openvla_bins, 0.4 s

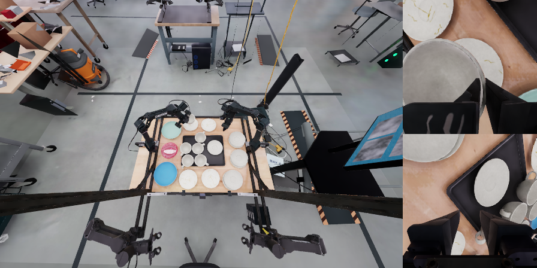R 212 -41 1033, -27 78 56, -43 42 -80, 30. L -139 -111 1065, 36 36 86, -59 81 -9, 4. Camera 1055, 0 -41 -91

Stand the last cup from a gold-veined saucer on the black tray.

128 128 128 128 128 128 97 120 222 111 125 151 187 0
